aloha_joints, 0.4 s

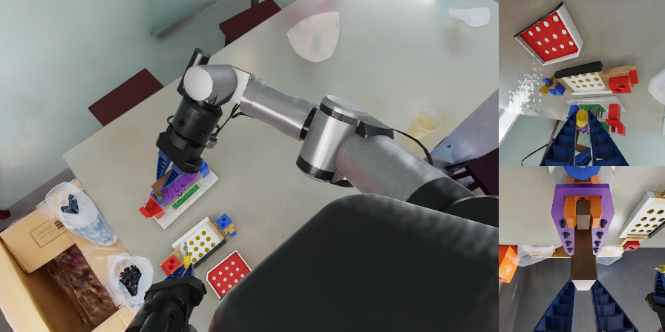R joints -62 -26 32 -42 -90 76 5, 462 -2 150, -6 70 -71, -100 -9 0, 18. L joints -9 54 -44 -138 27 57 -131, 271 75 118, 36 -47 -80, 47 84 -28, 14. Camera 142 -1 886, 28 -23 -93, -64 -76 0
[-0.150, 0.938, -0.765, -2.404, 0.478, 0.987, -2.280, 0.14, -1.082, -0.450, 0.554, -0.738, -1.572, 1.333, 0.087, 0.18]

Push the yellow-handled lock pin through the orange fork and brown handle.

[-0.159, 0.517, -0.699, -2.107, 0.401, 0.865, -2.409, 0.00, -1.081, -0.446, 0.557, -0.733, -1.568, 1.328, 0.086, 0.03]
